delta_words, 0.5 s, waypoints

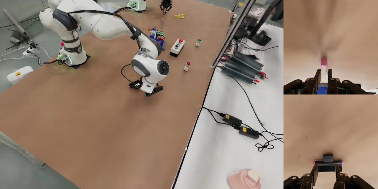R 38 791 667, -27 87 41, -84 0 -55, 38. L 295 804 1694, -13 67 -73, 99 1 -17, 17. Camera 863, 5 80 60, 100 -6 0

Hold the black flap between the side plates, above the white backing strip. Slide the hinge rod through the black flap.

R left 6 down 21 away 10 open 14 L left 6 down 14 near 18 tipaway 2 tipright 1 open 27
